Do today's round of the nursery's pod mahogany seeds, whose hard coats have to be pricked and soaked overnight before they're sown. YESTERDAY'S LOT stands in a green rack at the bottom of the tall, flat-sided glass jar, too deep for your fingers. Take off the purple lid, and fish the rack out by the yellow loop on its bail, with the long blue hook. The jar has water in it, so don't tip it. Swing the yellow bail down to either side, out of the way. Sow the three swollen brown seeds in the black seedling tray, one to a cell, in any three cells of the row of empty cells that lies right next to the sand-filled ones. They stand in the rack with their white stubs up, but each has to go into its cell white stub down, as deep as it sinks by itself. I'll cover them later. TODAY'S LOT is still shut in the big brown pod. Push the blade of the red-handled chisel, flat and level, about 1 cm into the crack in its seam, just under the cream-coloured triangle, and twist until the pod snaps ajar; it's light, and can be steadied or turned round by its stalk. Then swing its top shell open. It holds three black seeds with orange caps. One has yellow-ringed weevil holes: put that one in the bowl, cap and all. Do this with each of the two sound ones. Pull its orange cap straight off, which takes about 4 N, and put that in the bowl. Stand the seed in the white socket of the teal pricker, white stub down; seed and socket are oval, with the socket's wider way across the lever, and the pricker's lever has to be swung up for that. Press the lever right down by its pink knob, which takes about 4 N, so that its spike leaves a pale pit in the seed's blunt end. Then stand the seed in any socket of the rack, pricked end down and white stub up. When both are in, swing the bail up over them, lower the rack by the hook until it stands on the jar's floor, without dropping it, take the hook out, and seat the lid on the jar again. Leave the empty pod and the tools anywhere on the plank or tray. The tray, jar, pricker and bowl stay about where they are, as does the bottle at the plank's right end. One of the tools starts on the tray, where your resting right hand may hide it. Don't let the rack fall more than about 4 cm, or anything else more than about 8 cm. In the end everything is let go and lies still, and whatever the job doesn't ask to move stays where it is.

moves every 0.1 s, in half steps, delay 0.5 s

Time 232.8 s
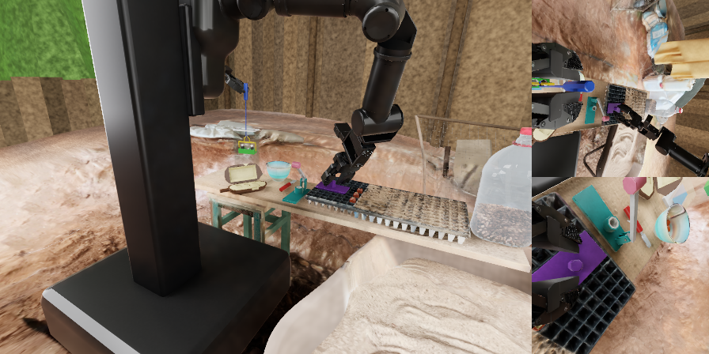C518 R565594501485576563597499524028e567468426 L481513579574557465458498409017e358448573

L497564497
R500482500 L497548497
R500464500 L499536498
R503452503 L498536499
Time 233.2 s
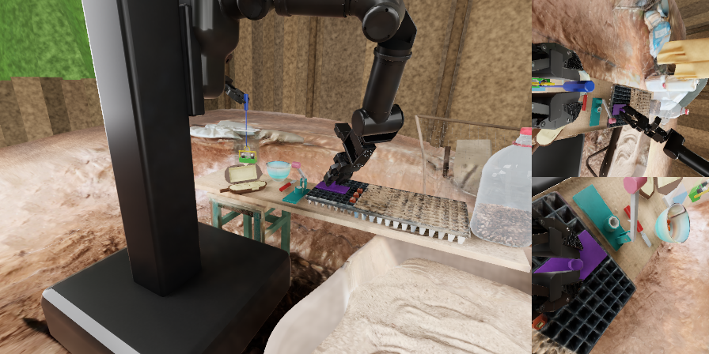C518 R565594501485576563597499524018e567468426 L481525580574557465458498409017e361451575

R502450509 L498536499
R500470508 L497532495
R502488507 L496530493
R501496504 L490518483
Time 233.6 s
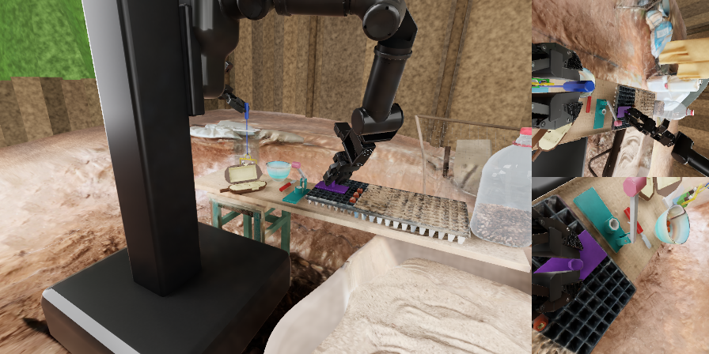C518 R565592500485577562597500524018e567465424 L480535579574557465458498409017e364454577

R503496503 L486506475
R503496503 L490476483
R503496503 L495452496
R503498503 L501430502
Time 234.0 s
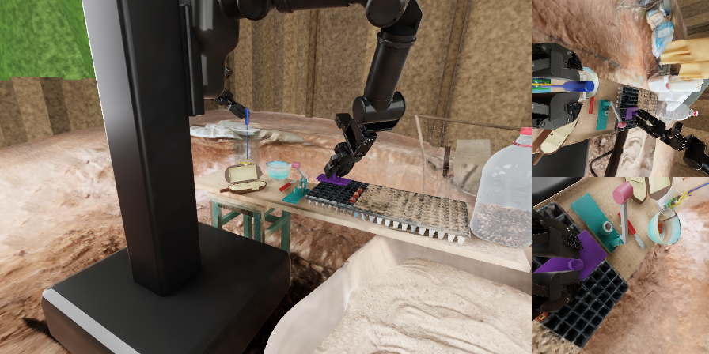C518 R565586501485577562597500524018e567461422 L480541579574557465458498409017e365456577

L501424502
L501422502
L503422505
L503422505
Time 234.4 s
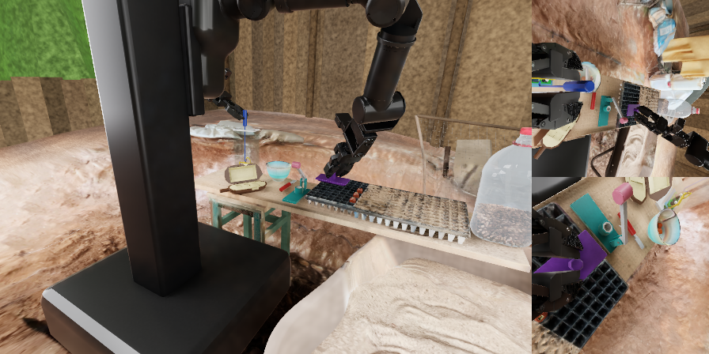C518 R565586501485577562597500524018e567461422 L479538576573558464458497409017e363455576

L501452504
L501452504
L498444501
L503434503
